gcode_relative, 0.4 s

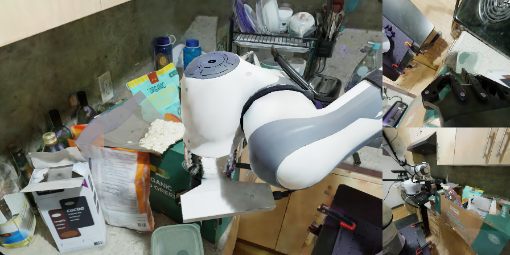R 390 248 239, 0 -8 -100, 74 67 -5, 29. Camera 216 569 720, 47 -67 -57, -82 -57 0

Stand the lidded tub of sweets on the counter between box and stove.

G91 G1 X-0.3 Y-0.1 Z0.0 A0.0 B0.0 C0.0 S29.6
